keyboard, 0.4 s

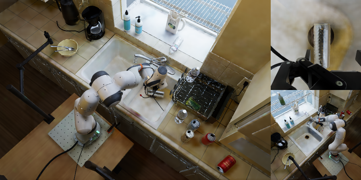R 182 1451 762, -5 99 16, 25 -14 96, 88. Camera 1410, 1 89 45, 100 -1 0

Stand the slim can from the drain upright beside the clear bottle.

> d11 f44 w1 k3 l4 x1
